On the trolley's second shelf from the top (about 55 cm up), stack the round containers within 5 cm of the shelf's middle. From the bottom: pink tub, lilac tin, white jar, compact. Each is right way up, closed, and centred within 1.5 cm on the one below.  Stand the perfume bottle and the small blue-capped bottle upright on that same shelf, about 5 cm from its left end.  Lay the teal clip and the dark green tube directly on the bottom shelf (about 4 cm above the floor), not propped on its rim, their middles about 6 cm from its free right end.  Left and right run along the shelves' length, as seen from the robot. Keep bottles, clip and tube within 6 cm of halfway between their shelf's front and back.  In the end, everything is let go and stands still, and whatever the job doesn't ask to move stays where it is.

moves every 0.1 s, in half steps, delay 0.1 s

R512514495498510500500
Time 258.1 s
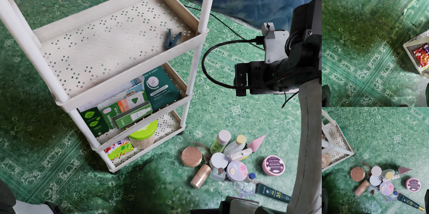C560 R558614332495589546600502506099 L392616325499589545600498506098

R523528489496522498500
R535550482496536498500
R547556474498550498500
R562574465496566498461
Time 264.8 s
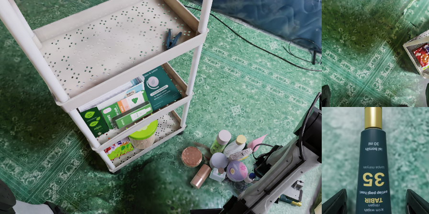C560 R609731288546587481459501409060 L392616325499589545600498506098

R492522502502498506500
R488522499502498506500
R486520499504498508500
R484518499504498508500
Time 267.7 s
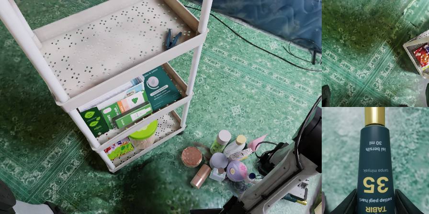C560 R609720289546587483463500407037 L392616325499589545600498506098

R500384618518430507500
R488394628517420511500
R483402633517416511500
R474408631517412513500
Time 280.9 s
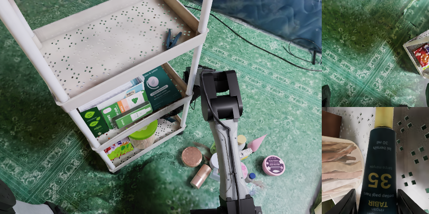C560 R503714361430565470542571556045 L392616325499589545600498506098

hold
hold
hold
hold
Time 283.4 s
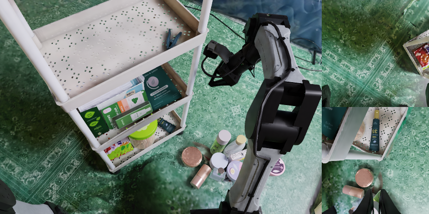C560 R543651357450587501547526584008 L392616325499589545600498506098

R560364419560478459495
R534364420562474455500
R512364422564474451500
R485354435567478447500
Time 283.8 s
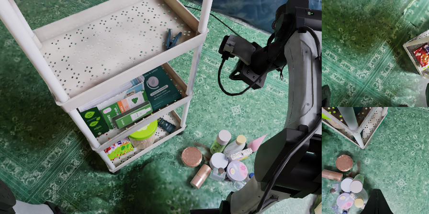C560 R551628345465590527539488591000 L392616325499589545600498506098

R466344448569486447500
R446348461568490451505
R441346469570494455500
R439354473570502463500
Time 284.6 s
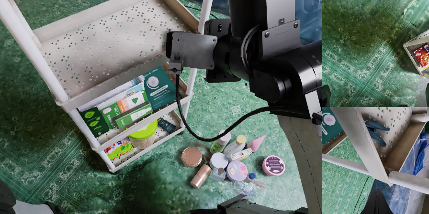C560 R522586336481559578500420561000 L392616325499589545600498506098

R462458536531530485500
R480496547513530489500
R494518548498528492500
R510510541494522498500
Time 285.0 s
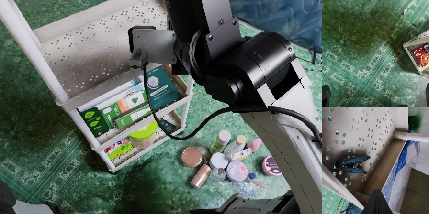C560 R511585342491553584495415553000 L392616325499589545600498506098

R515498529494514502500
R517480513502510504500
R518474505506508506500
R508486500504502504500
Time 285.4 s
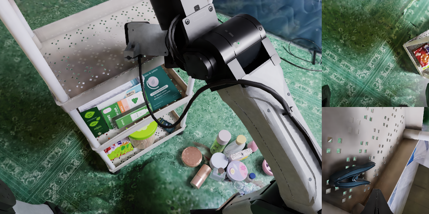C560 R510588347497558581495419558000 L392616325499589545600498506098

R502500502500500500500
hold
R506498502
R508496500
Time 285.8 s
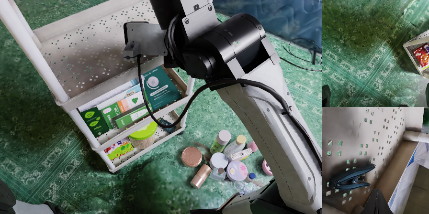C560 R510589347496559581495419559000 L392616325499589545600498506098

R508494500
R510494500
R510494500
R510494500
R510494500
R510494500
R510494500
R510494500
R508494500
R508494498
R506494498
R506494498
R506494498
R506494498
R506494498
R504494498
R504494498
R502494498
R504494498
R504494498
R502494498
R502494498
R500494504500500502500
R500494508496498502500
R495494512496498504500
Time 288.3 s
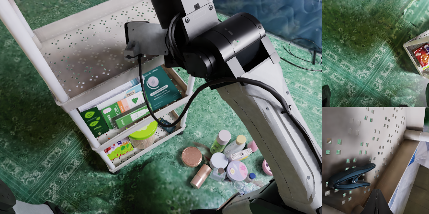C560 R511589348497559580495420559000 L392616325499589545600498506098

R491498516494496504500
R491506516492496502500
R491506514494496502500
R491504514494496502500
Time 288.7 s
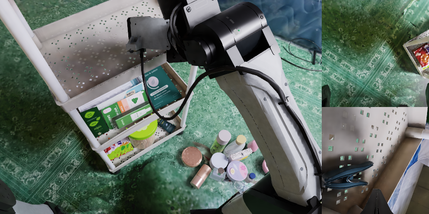C560 R511589350497562578495422562000 L392616325499589545600498506098

R493506514492496502500
R493504514494498504500
R491506516492498504500
R491506516492498502500
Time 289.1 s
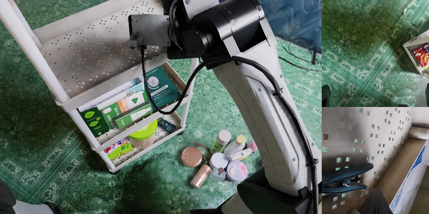C560 R512590351497565576495424565000 L392616325499589545600498506098

R491504516494498504500
R491508514494496504500
R491508514492496502500
R491506514492496502500
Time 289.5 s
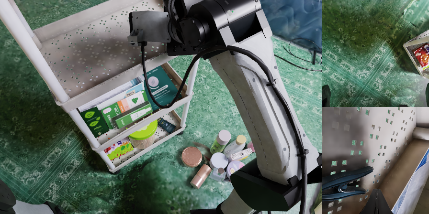C560 R512592353497568573495427568000 L392616325499589545600498506098

R487508515494498502500
R489510517492498502500
R489508513494498502500
R489508515494498504500
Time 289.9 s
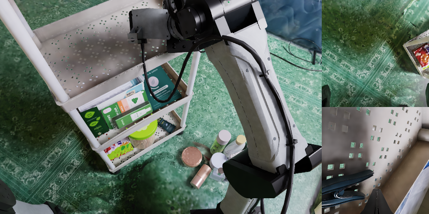C560 R512593355498571570494430571000 L392616325499589545600498506098

R489510515492498504500
R491508514492498504500
R489512515494498502500
R489516513494496502500
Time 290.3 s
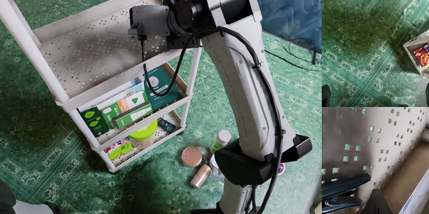C560 R512594357498574567495433574000 L392616325499589545600498506098

R489514511494496502500
R492516510494498502500
R490520508494498502500
R492522506492498500500
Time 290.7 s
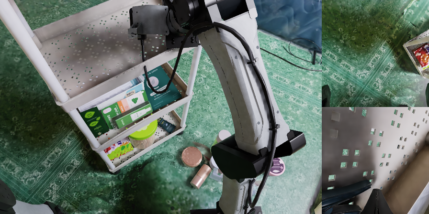C560 R511596358497575566494434575000 L392616325499589545600498506098

R492528506490498500500
R492530506490498500500
R490530506490498498500
R490534504488498497500
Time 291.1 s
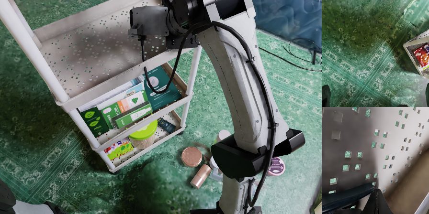C560 R511597358498577564494436576000 L392616325499589545600498506098

R500500500500500500500
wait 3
R486496497502502502500
R474490495506504502500
R471482485508504504500
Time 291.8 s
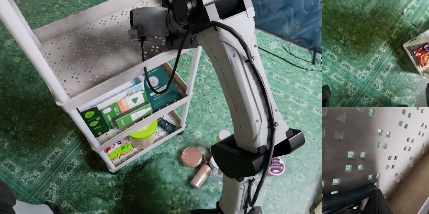C560 R511597358498577564494436577000 L392616325499589545600498506098

R473482477510504504500
R471492485506504502500
R468500490
R469496488504504502500
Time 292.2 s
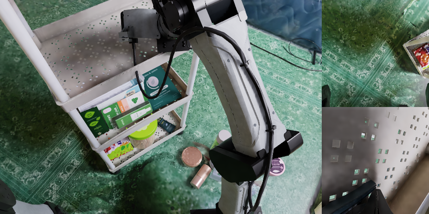C560 R506596356497575566494434575000 L392616325499589545600498506098

R471496485506504502500
R472502493504502500500
R474510499
R482510499
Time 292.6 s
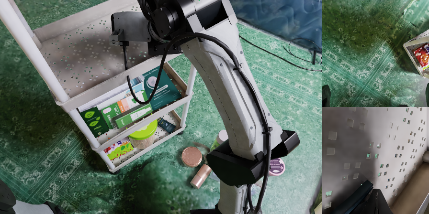C560 R502596355496574567495433574000 L392616325499589545600498506098

R486510499
R488512497
R488512497
R488512497
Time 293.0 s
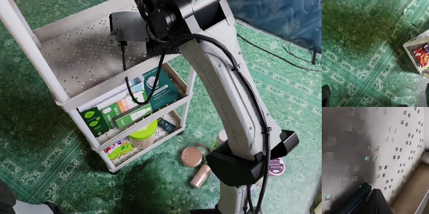C560 R502596355497573568495432573000 L392616325499589545600498506098

R488512497
R488512497
R488512497
R488512497
R488512497
R488512497
R488512497
R490512498
R490512498
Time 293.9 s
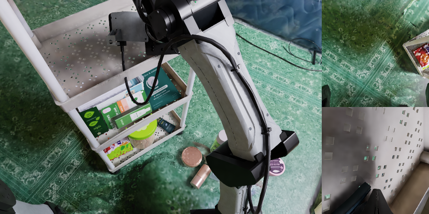C560 R501595355497572569495431572000 L392616325499589545600498506098

R492514498
R492514500
R497500486500498500500
R503488472504498500500
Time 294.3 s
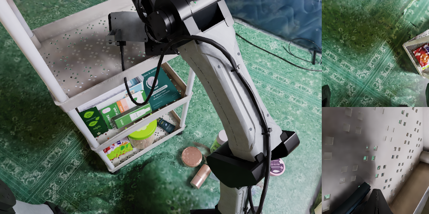C560 R501595355497572569496431572000 L392616325499589545600498506098

R504478464510498500500
R504466460516500501500
R508454460522502501500
R514442459528504501500
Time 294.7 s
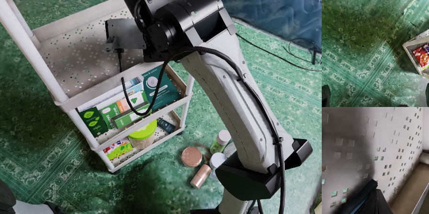C560 R500594350496570571494428570000 L392616325499589545600498506098

R520440457528504503500
R524440455526504505500
R523440447519500515500
R519440441515496525500
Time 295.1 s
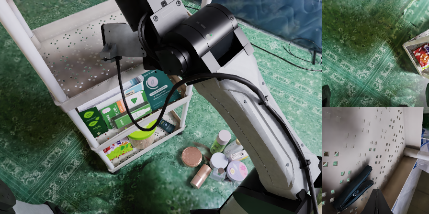C560 R500587343493560580495420560000 L392616325499589545600498506098

R527434441504498544540
R535430444495500560540
R524448455482504573534
R514462469476510581514
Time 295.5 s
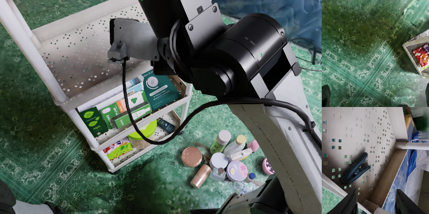C560 R504580336483558580510420559043 L392616325499589545600498506098

R499486482470514581506
R490502494466518580500
R490506502468524581500
R490504506468528579500
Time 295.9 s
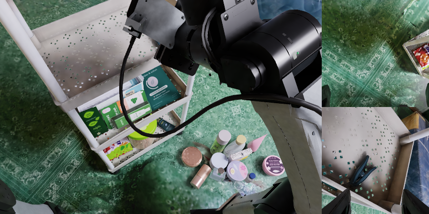C560 R505579336470559575544439566053 L392616325499589545600498506098

R494500510468532579500
R495494514470534579500
R493488524472534573500
R490484532475532567500
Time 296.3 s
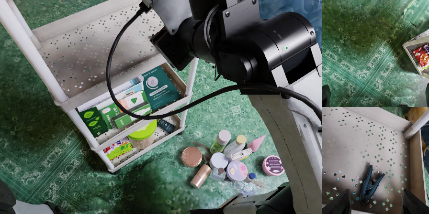C560 R504581340462558572572470562053 L392616325499589545600498506098

R490492540473528553500
R488506545470524541500
R490514534475514521500
R491516518484504507500
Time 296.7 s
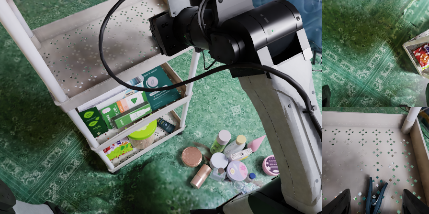C560 R502583346460560570585497552053 L392616325499589545600498506098

R496498506494500504500
R500486500
R504474500506502506500
R508470500508506506500
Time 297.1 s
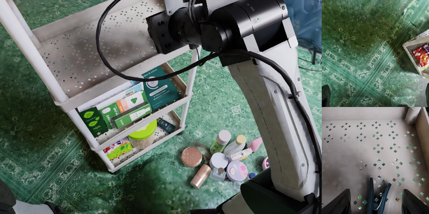C560 R502586348461564566586500551053 L392616325499589545600498506098

R508472500508504506500
R506472500508504506500
R506472500508502504500
R506474498508502504500
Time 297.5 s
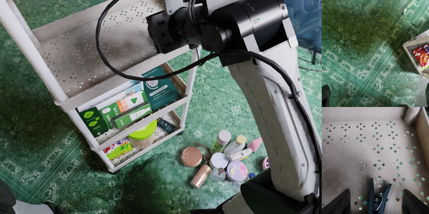C560 R501586348461564566587502550053 L392616325499589545600498506098

R506474500508502504500
R506474498508502504500
R506474498508502504500
R506474498508502504500
R506474498508502504500
R506474498508502502500
R506476498508500502500
R506478498508500502500
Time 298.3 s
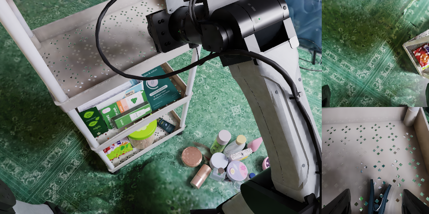C560 R501585348460563567587502549053 L392616325499589545600498506098

R506484498
R506486498
R506488496
R508488496
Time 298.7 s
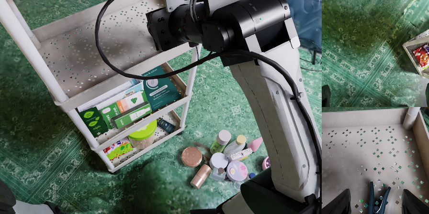C560 R501584348460561568587502549053 L392616325499589545600498506098

R508488496
R508488496
R508488496
R508488496
R506490496
R504490496
R502494498
hold
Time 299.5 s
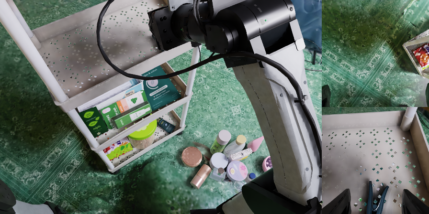C560 R502582348460560569587502549053 L392616325499589545600498506098

hold
R498500492500502500500
R499502484
R496502492500506500500
R494506506498508498500
R497512518494510498500
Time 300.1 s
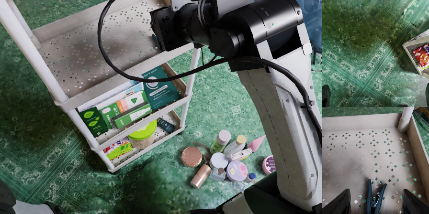C560 R503581347461559571588502548053 L392616325499589545600498506098

R505512526494512498500
R503518522492508498500
R499520518492506498500
R496518510494504498500
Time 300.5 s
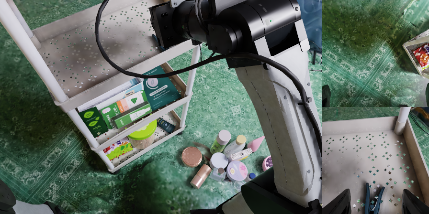C560 R503580348462558572589501545053 L392616325499589545600498506098

R492514504496500498500
R492514504
R492516504
R494514504
R494516504
R494514504
R494514504
R492514504
R492514504
R492514504
R494514504
R494514504
R496514506
R496514506
R494514506
R494514504
R494514504
R496514506
R496514506
R496514506
R494514504
R494514504
R496514506
R496514506
R496514506
R496514506
R494518508494502496500
R492522510490502496500
R492524510490502496500
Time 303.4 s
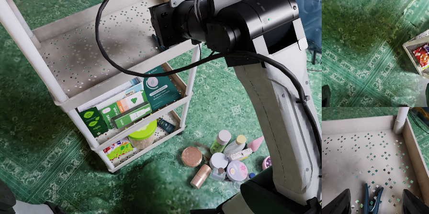C560 R503581349464560571589501545053 L392616325499589545600498506098

R492514508492500498500
R494508504
R492506504496500500500
R492510504494500498500
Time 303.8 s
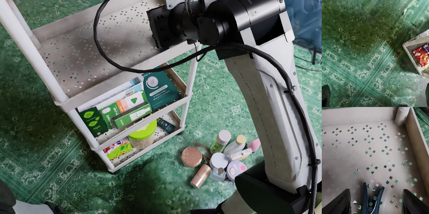C560 R503585350466564568590501544053 L392616325499589545600498506098

R492512506494500498500
R490512506494500498500
R492510504494500498500
R492508504494500500500
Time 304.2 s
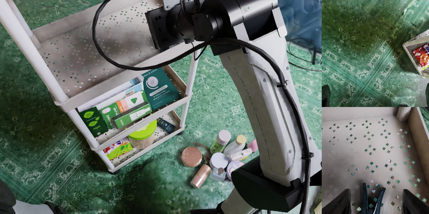C560 R502587351467568566590501544053 L392616325499589545600498506098

R492510506494502500500
R492512506494502498500
R492510504
R492510504494500500500
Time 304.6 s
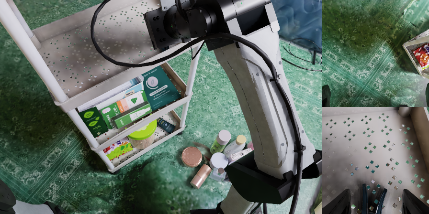C560 R502589352468570564590501544053 L392616325499589545600498506098

R492512504492498500500
R492512506492498500500
R490514508490498502500
R490512506490498502500
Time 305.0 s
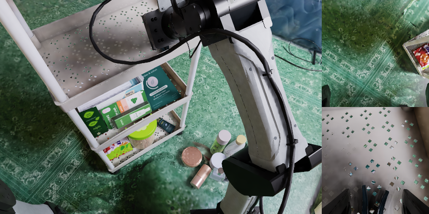C560 R501592352470573561590501543053 L392616325499589545600498506098

R490508506492498502500
R492510506492498502500
R494512508492498502500
R494512508492498504500
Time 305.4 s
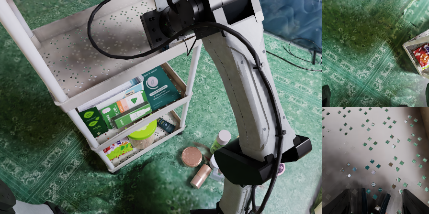C560 R501594353472576558590501543053 L392616325499589545600498506098

R498508500494498504500
R502506492496500504500
R502510492494500504500
R502512492494500504500
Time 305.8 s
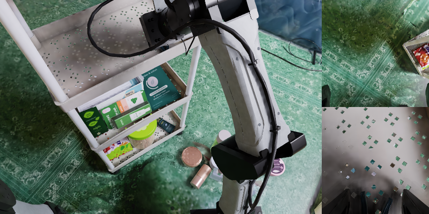C560 R500596354472578555590501543053 L392616325499589545600498506098

R502506492
R502512494494498502500
R500500500500500500500
R500500500
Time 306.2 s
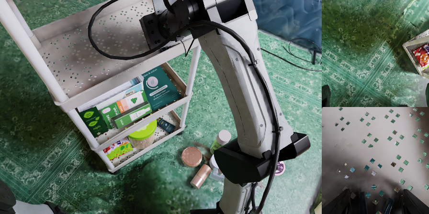C560 R500597354472578556590501543053 L392616325499589545600498506098

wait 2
R500500498498500500495
R500500498500500500495
R498500500500500500494
R498502500500500500494
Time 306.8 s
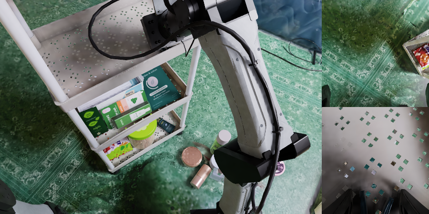C560 R500597353472578555590501543047 L392616325499589545600498506098

R498502500500500500494
R500502500500500500494
R500502502500500500494
R500502500500500500494
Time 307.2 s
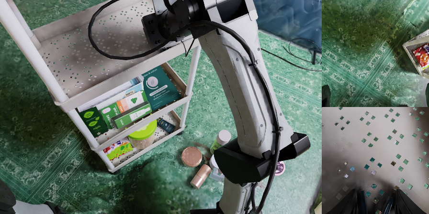C560 R500597353472578555590501543038 L392616325499589545600498506098

R500502500500500500494
R498502500500500500494
R500502500500500500494
R500502500500500500494
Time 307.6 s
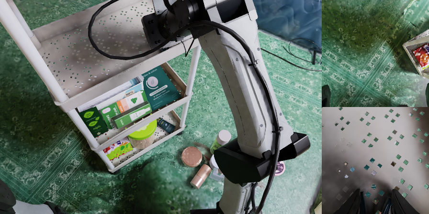C560 R500597354472578555590501543031 L392616325499589545600498506098

R500502500498500500495
R500502498498500500495
R500484496508500502507
R504468494514498503500
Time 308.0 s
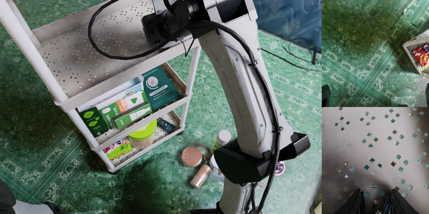C560 R500597354472578556590501543031 L392616325499589545600498506098

R504450492522498505500
R507434488528498507500
R511428477530498507500
R514434465528496507500
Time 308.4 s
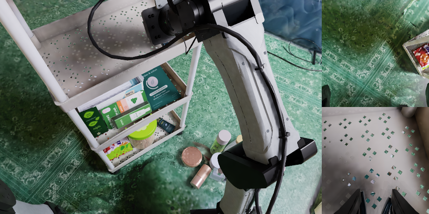C560 R500591355469571563590501543031 L392616325499589545600498506098

R517442449526490505500
R519448437526486505500
R537456430526482503500
R554464425528480503500
